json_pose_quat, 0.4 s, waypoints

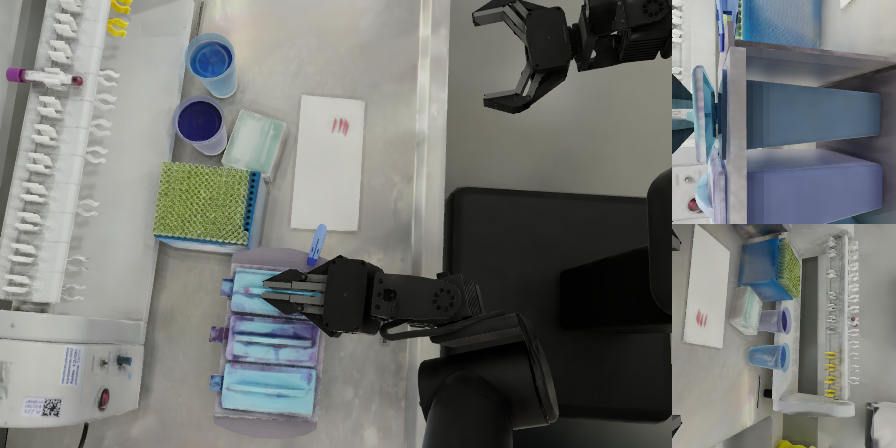R 255 -229 132, 96 13 -25, 13 -99 -1, 107. L 476 83 151, 91 -5 -42, 6 100 0, 8. Camera 405 140 879, 1 -19 -98, -100 -6 0
{"right": {"position": [0.255, -0.229, 0.132], "rotation": [0.044, -0.791, -0.049, -0.609], "gripper": 0.107}, "left": {"position": [0.476, 0.083, 0.151], "rotation": [0.540, 0.025, 0.841, -0.014], "gripper": 0.008}}

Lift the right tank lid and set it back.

{"left": {"position": [0.492, 0.082, 0.170], "rotation": [0.419, 0.026, 0.907, -0.011], "gripper": 0.005}}
